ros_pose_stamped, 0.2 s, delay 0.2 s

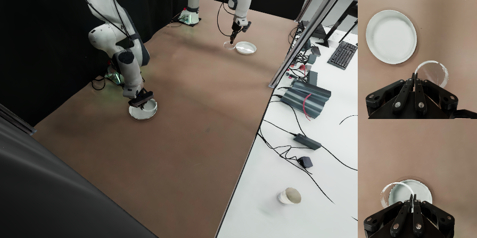R 334 -727 83, 2 -1 -100, -41 -91 0, 4. L 535 262 78, -2 0 -100, 0 -100 0, 4. Camera 837 -1133 863, -28 48 -83, 85 52 1
right_pose: {position: {x: 0.3336, y: -0.7271, z: 0.0828}, orientation: {x: 0.978, y: -0.208, z: 0.010, w: 0.003}}
right_gripper: {position: 0.0043}
left_pose: {position: {x: 0.5352, y: 0.2620, z: 0.0785}, orientation: {x: -1.000, y: -0.001, z: 0.011, w: 0.001}}
left_gripper: {position: 0.0040}

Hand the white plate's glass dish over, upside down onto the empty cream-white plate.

right_pose: {position: {x: 0.3859, y: -0.5916, z: 0.1427}, orientation: {x: 0.981, y: -0.176, z: 0.013, w: -0.086}}
right_gripper: {position: 0.0000}
left_pose: {position: {x: 0.5283, y: 0.2527, z: 0.0357}, orientation: {x: -1.000, y: -0.002, z: 0.004, w: 0.001}}
left_gripper: {position: 0.0000}
